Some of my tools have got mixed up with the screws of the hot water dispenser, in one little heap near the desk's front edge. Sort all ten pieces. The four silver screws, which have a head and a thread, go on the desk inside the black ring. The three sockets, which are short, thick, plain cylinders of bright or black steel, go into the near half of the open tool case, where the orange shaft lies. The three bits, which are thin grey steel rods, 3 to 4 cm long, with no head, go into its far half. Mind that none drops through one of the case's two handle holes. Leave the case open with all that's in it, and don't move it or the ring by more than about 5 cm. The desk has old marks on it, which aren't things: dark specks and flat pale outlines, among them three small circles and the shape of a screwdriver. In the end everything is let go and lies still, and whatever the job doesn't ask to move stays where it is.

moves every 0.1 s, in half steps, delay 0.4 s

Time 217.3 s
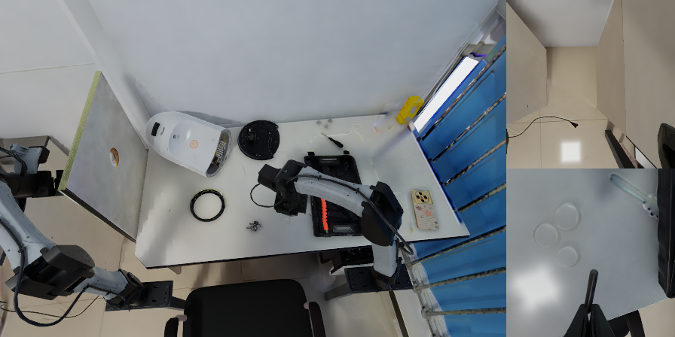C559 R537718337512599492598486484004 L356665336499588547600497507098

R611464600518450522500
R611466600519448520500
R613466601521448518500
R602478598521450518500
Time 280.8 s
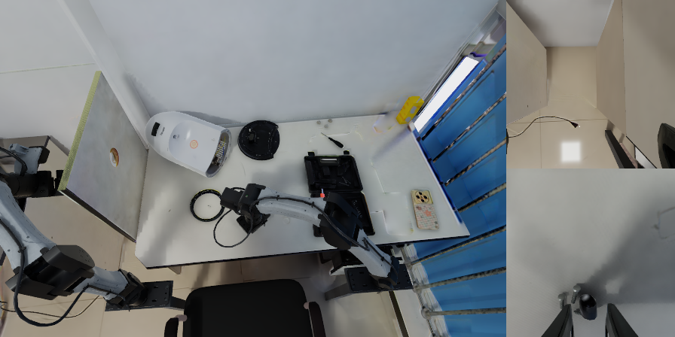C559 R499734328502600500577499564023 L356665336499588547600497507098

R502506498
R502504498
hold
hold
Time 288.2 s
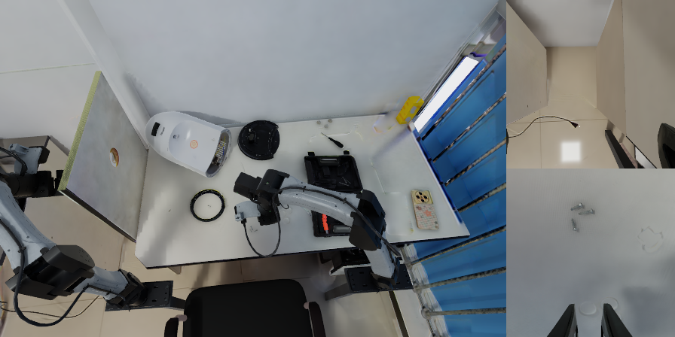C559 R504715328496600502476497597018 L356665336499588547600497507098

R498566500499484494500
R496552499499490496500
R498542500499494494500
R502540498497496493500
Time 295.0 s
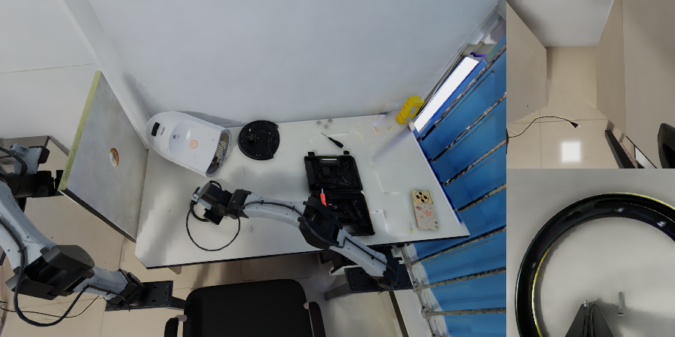C559 R453736344444580523542503591003 L356665336499588547600497507098

R494486523504504509500
R494486519504504509500
R495490513503502507500
R497490506
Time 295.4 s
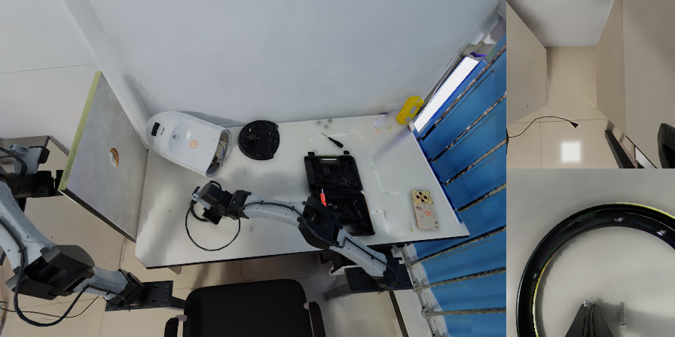C559 R452736345443579523542504590003 L356665336499588547600497507098

R496488501
R498490500
R498490500
R500490500
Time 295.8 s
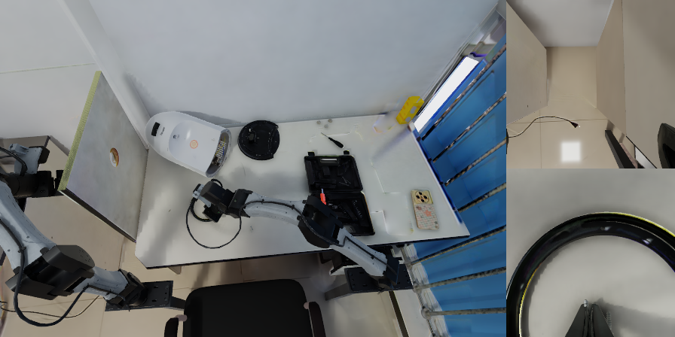C559 R451736347441577525544505590003 L356665336499588547600497507098

R500492500
R500492500
R500492500
R500492500
R500492500
R500492500
R500492500
R500494500
R500494500
R500492500
R500494500500500500519
R500494500500500500519
R500472500500500500511
R500450500
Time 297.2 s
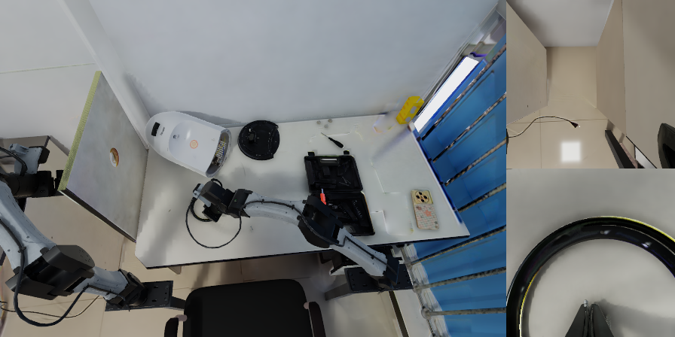C559 R451735348440576525544505590003 L356665336499588547600497507098

R507416497492508499500
R513388494486516499500
R556402474472528487500
R602430454461536470500
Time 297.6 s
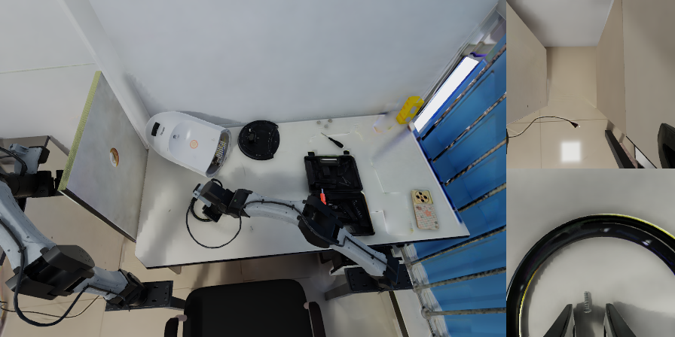C559 R452735347442577524544505590021 L356665336499588547600497507098

R642476435452542452500
R661508424448548443500
R665528423447552437500
R667538424447556433500
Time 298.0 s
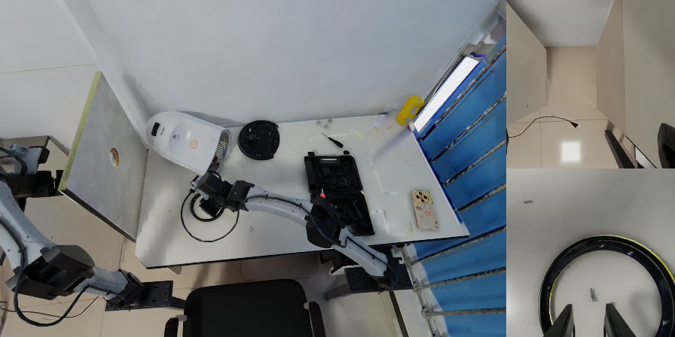C559 R455718346445580523552511585021 L356665336499588547600497507098

R649548430455558437500
R635548434462560442500
R601558450472558454500
R574566463478556463500
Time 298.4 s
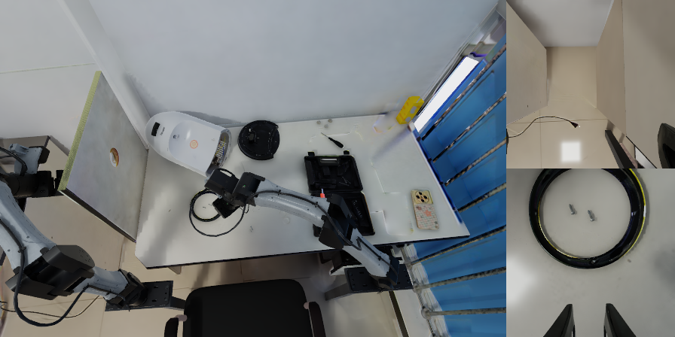C559 R476716337470595513573514567021 L356665336499588547600497507098

R543562478486552477500
R525558484491546484500
R517546487494532487500
R510534490496520491500
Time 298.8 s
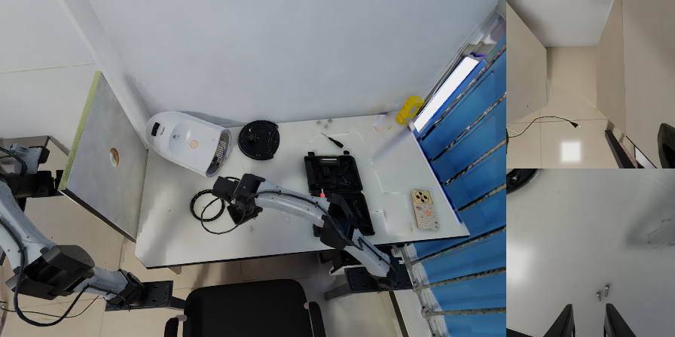C559 R490722331493600503589505546021 L356665336499588547600497507098

R510528492496512491500
R512528492496506491500
R512526490496504489500
R512526490496502489500
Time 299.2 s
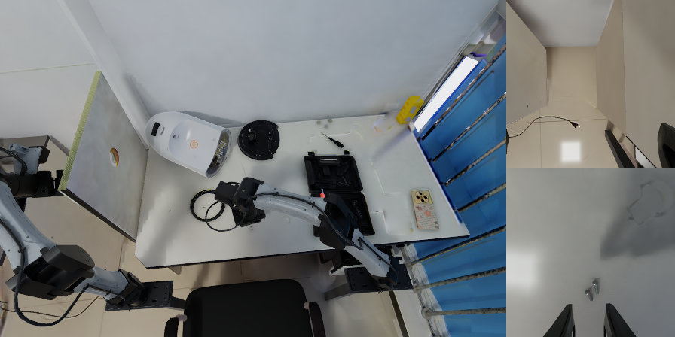C559 R493726330498600501597502526021 L356665336499588547600497507098

R512526490496502489500
R510526492496500491500
R510522492498500491500
R507516493497498493500
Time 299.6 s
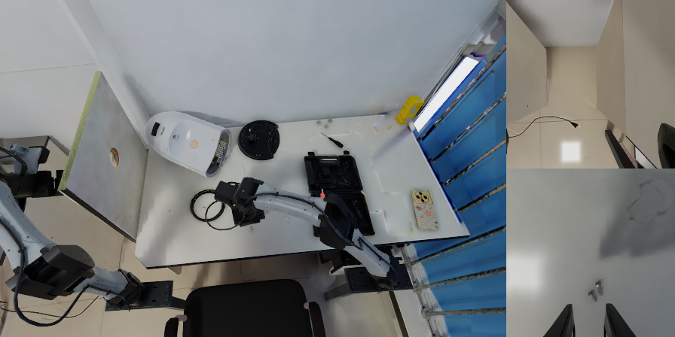C559 R493726330498600501597502524021 L356665336499588547600497507098

R507508495
R505502497
hold
hold
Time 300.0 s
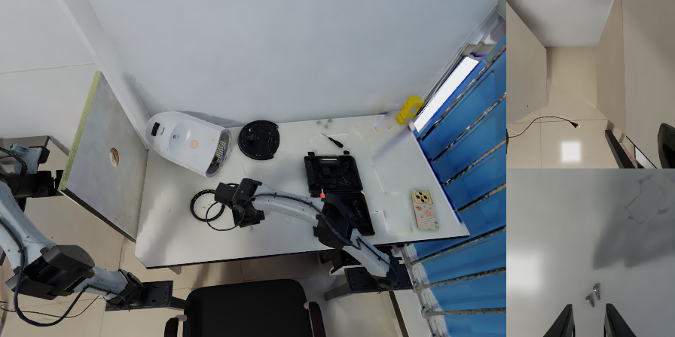C559 R494729329501600500597500523021 L356665336499588547600497507098

hold
R502510502
R502518502
R499518504
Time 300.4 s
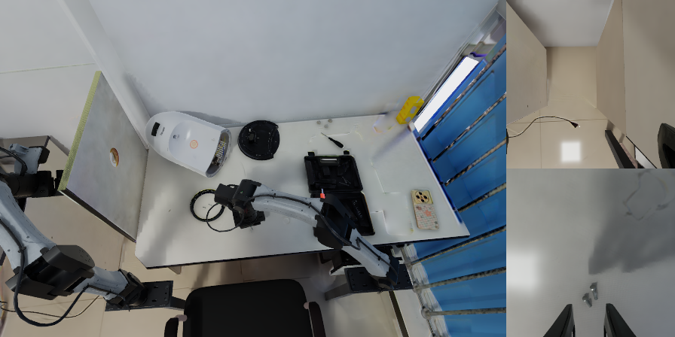C559 R494730329502600499597498523021 L356665336499588547600497507098

R493514507
R488512510503500507500
R488512510503500507500
R488510510503500507500
R488512508503500507500
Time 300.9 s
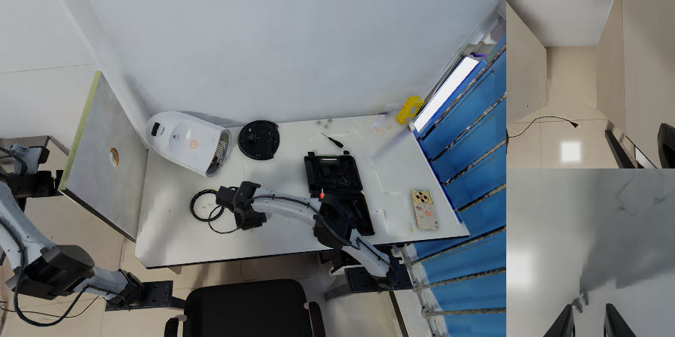C559 R496733328505600498597496523021 L356665336499588547600497507098

R488514508503500507500
R488510508503500507500
R488502510503500507500
R490502508
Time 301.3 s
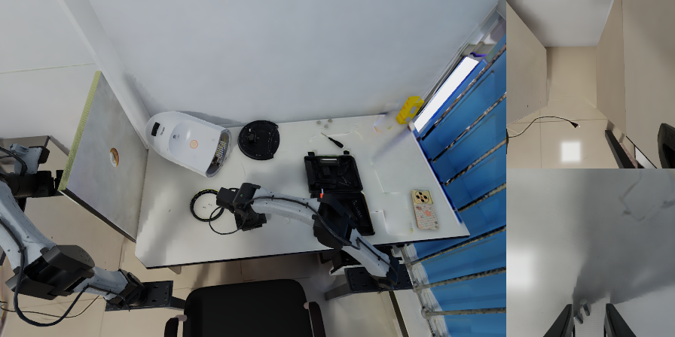C559 R496735328504600498597496523021 L356665336499588547600497507098

R490502508
R490502508
R490502508
R490502508
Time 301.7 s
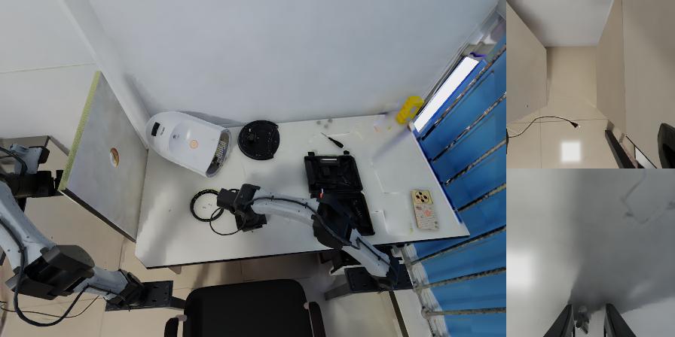C559 R496736328504600498597496523021 L356665336499588547600497507098

R490502508
R491502506
R489502506
R489502506
R491502506
R489502506
R489502506
R489500506501498504495
R489498506501498504495
R491498504501498504495
R500498500500500500495
R507498497499500496495
R511498496499500494495
R511498496499500494495
R511498498499500496495
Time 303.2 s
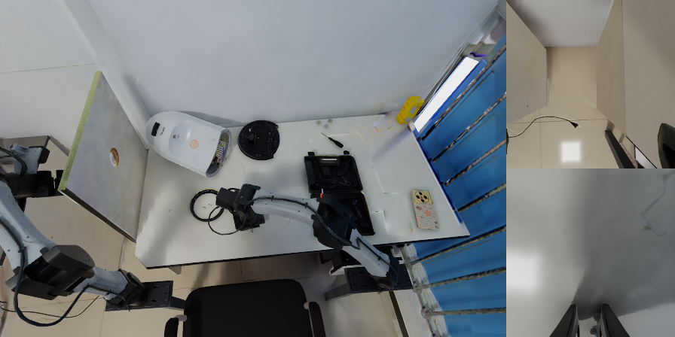C559 R494736329500600500597500524014 L356665336499588547600497507098

R509498498499500496495
R509498498
R509498498
R506498499
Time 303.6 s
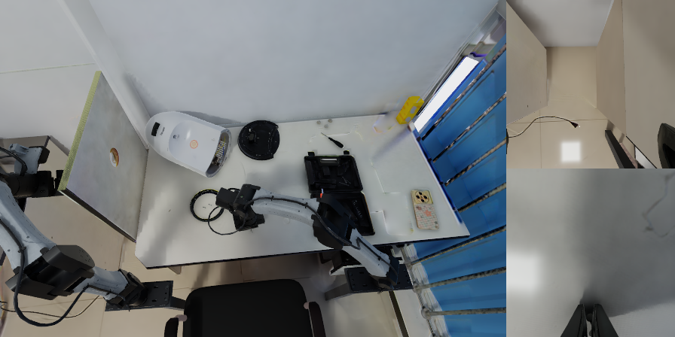C559 R494736329500600500597500524006 L356665336499588547600497507098

R502498502500500500508
hold
R496498501
R496498501
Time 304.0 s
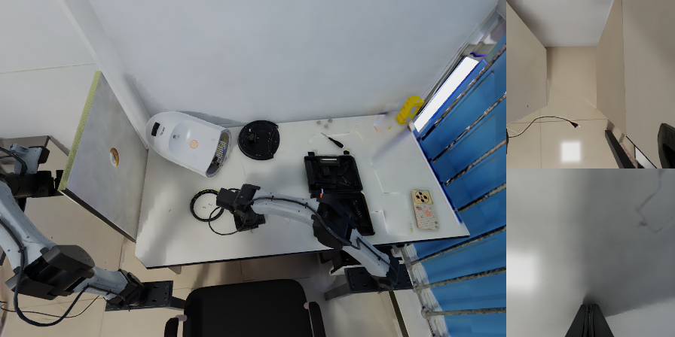C559 R495736328502600499597499524003 L356665336499588547600497507098

R496498501
R496498501
R496498501
R495498503
R495498503
R496478501
R496456501
R495424503503498505500
R500404502503496507500
R474410521509494518500
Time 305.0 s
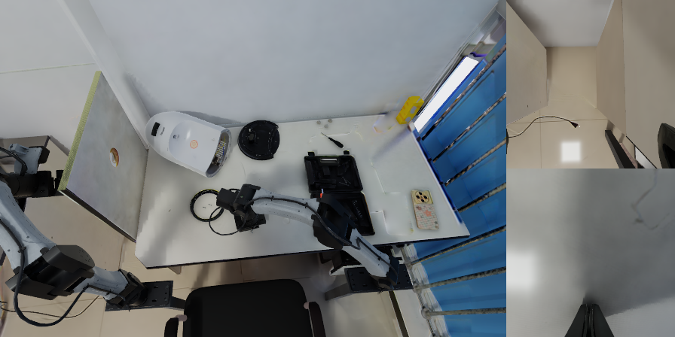C559 R495736328502600499597498524004 L356665336499588547600497507098

R444416540514492531500
R408436566524490547500
R387466583530490555500
R374492594534490559500
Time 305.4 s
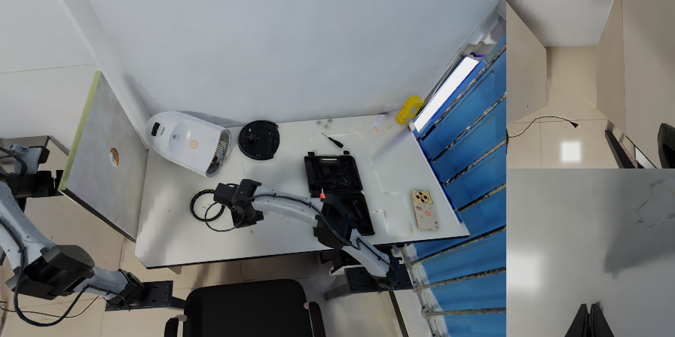C559 R492728330497600501597502525004 L356665336499588547600497507098

R361500600537490562500
R362510596536488558500
R365514593536490556500
R388524577532490545500
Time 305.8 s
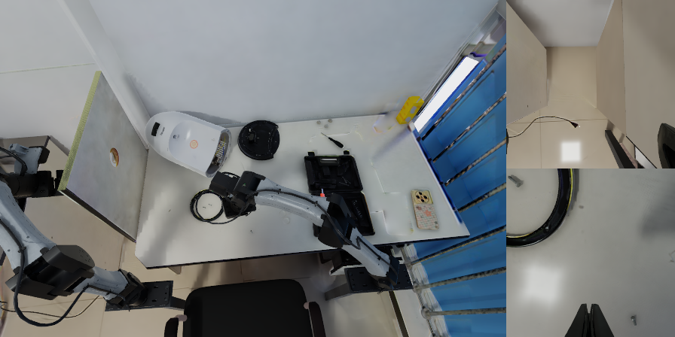C559 R477718339472595512592523532004 L356665336499588547600497507098

R404524565529490540500
R432520548524492533500
R453522536521494526500
R471520525515496519500
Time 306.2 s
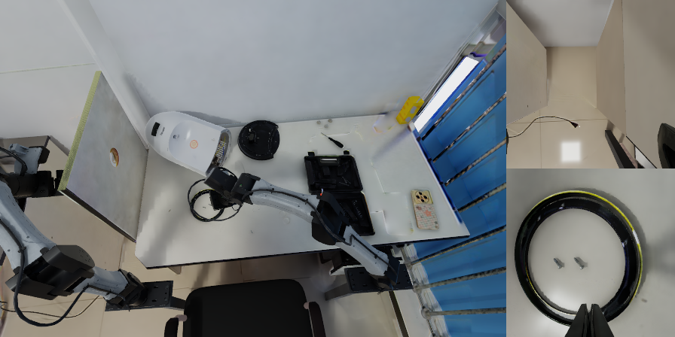C559 R462725349454586522585535540004 L356665336499588547600497507098

R478518520511498516500
R480502519510500514500
R485498517506500511500
R489496514504500509500
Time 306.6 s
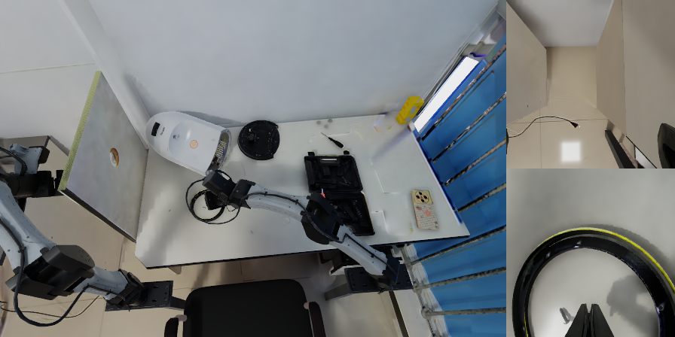C559 R455734354444579527579540547004 L356665336499588547600497507098

R492498513505500507500
R492500513503500507500
R493500513503502507500
R496502511
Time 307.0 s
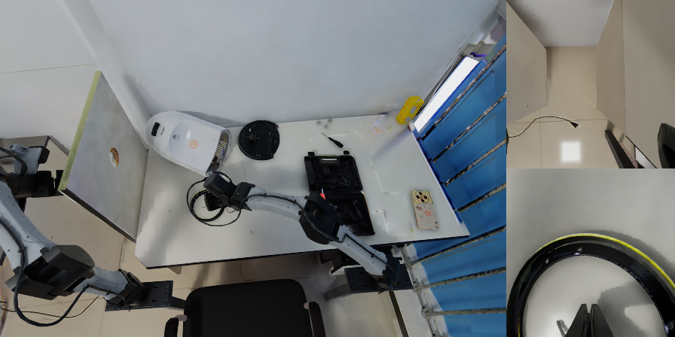C559 R453734355441576528577542548004 L356665336499588547600497507098

R499504508
R500504502
hold
hold
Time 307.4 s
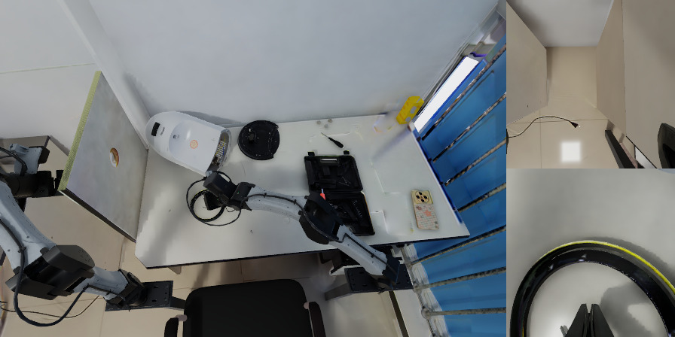C559 R452734356440574529576543549004 L356665336499588547600497507098

hold
hold
R500500498500500500514
R500498498500500500514
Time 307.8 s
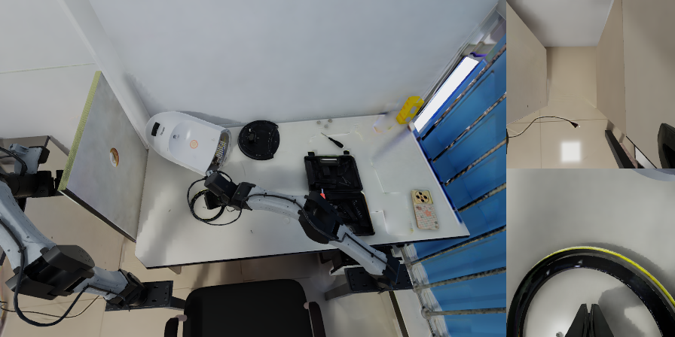C559 R452734356439574530576543549004 L356665336499588547600497507098

R498474498500500500508
R498448500
R510416490497498493500
R519386483496496489500
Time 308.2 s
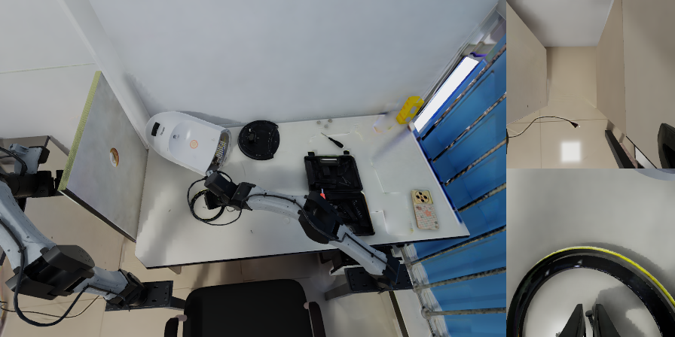C559 R452734356439574530576543549013 L356665336499588547600497507098

R562400451489494471500
R603426418482492456500
R641454390475490438500
R655460377472488432500
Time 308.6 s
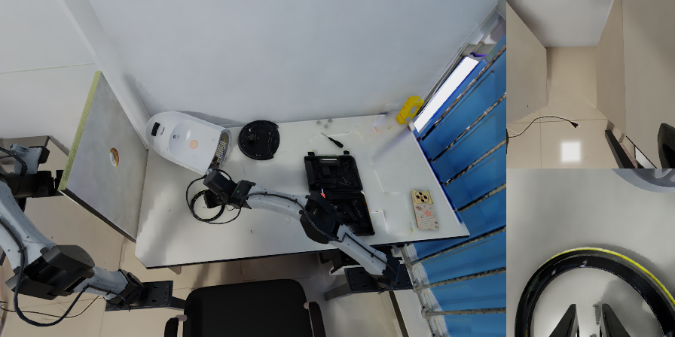C559 R452730356440575529576542549017 L356665336499588547600497507098

R656464373472484430500
R660472375473484428500
R651484388476486434500
R640488402478486443500
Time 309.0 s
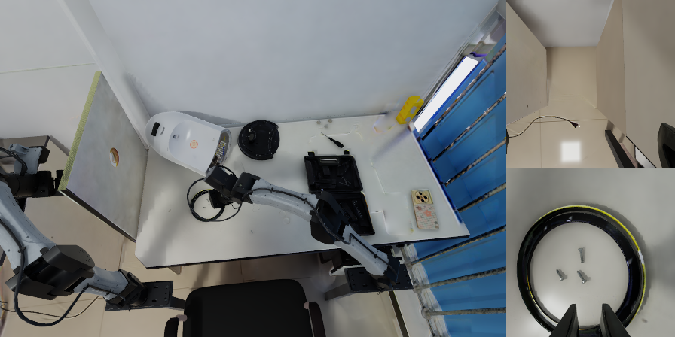C559 R464723348456587521583531546017 L356665336499588547600497507098

R609502427483488458500
R579512450489488471500
R544512470493488484500
R524508482497488493500
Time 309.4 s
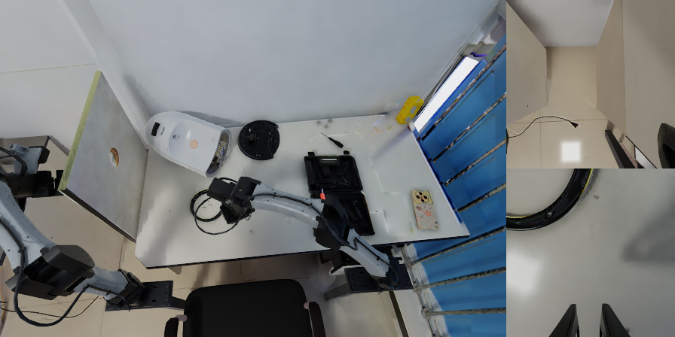C559 R483724332486599506587509549017 L356665336499588547600497507098

R506486489500490502500
R504480489500492502500
R504470489500494502500
R506468489
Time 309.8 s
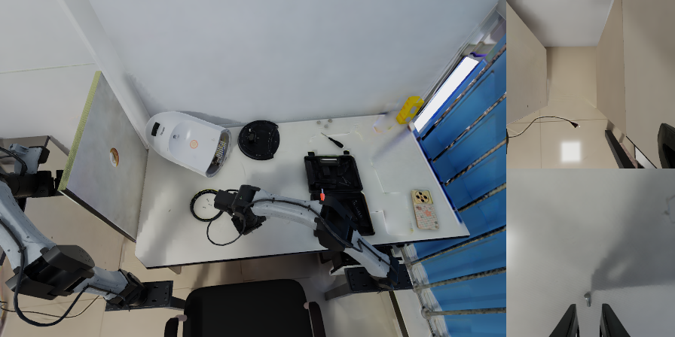C559 R495732325503600499585498552017 L356665336499588547600497507098

R508468487
R508468487
R508468487
R508472489
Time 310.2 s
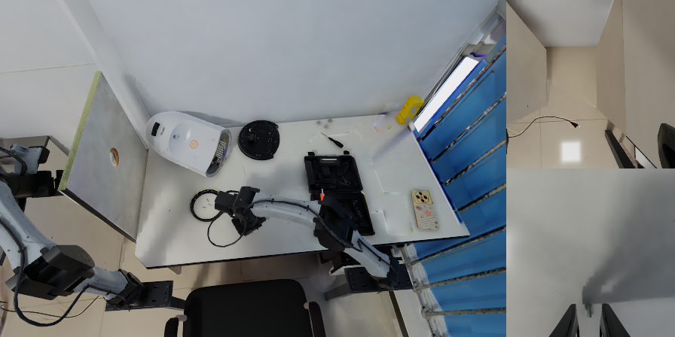C559 R494734325502600500584498554017 L356665336499588547600497507098

R507480493
R507492497
R505504497
R502506498
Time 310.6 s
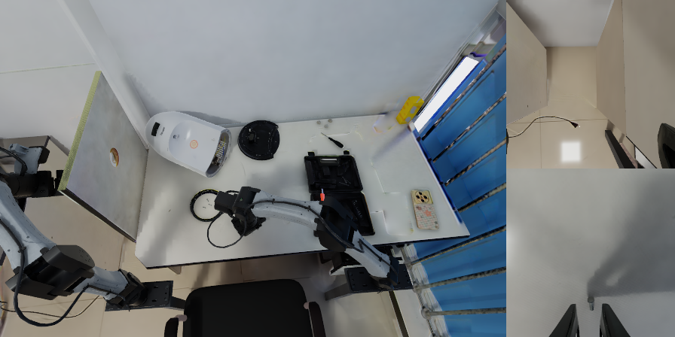C559 R494731324501600500583499556017 L356665336499588547600497507098

R500506500
R498506500
R498506502
R498506502
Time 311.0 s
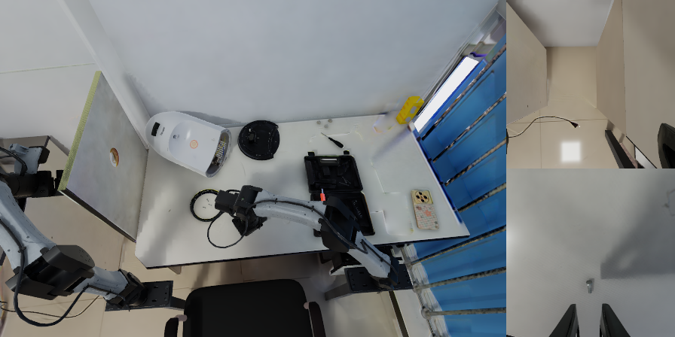C559 R495729324501600500583499556017 L356665336499588547600497507098

R498506502
R498506502
R498506502
R498506502
R500516502
R500526502
R500526502
R502530502
R500530502
R502534502
R502532500
R502534502
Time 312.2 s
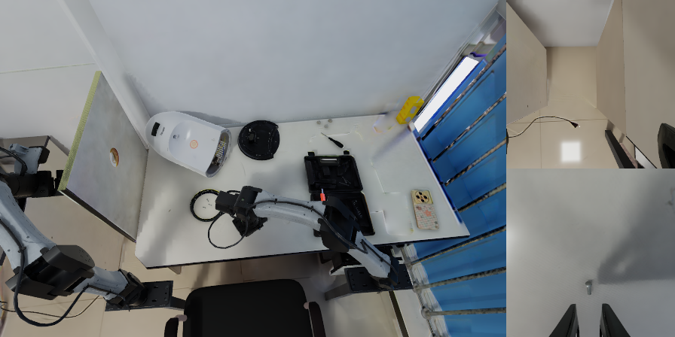C559 R496730324501600500583499556017 L356665336499588547600497507098

R502534502
R502530502
R502526500
R502522500
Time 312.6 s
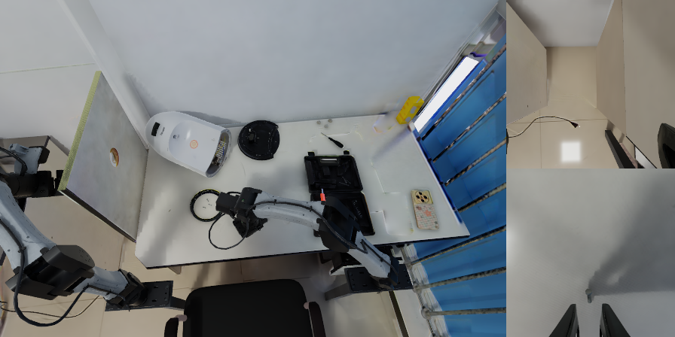C559 R496733324501600500583499556017 L356665336499588547600497507098

R502522500
R504522501
R504522501
R504518499
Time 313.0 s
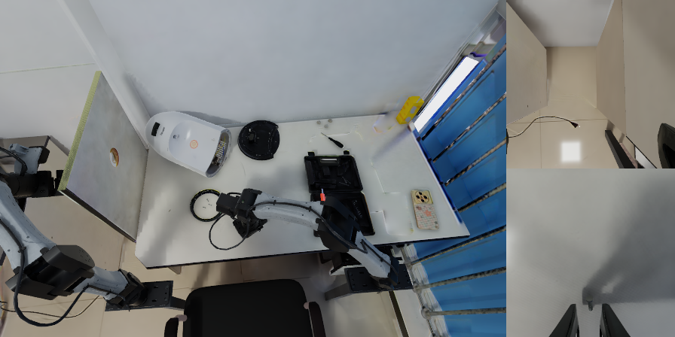C559 R495734324501600500583499556017 L356665336499588547600497507098

R502512500
R500504500
hold
hold
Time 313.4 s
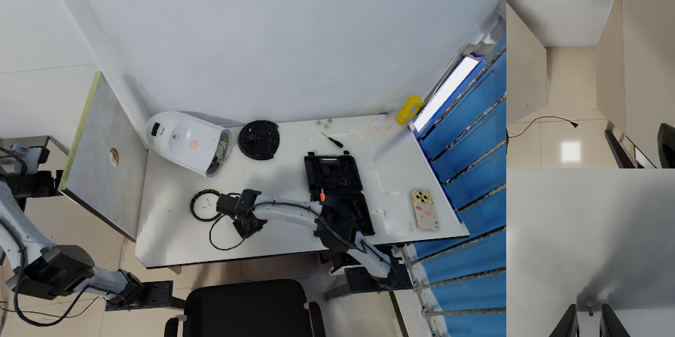C559 R495735324501600500583499556017 L356665336499588547600497507098

R500500500500500500495
R500500500500500500495
R500500500500500500495
R500500500500500500495
R502500500500500500495
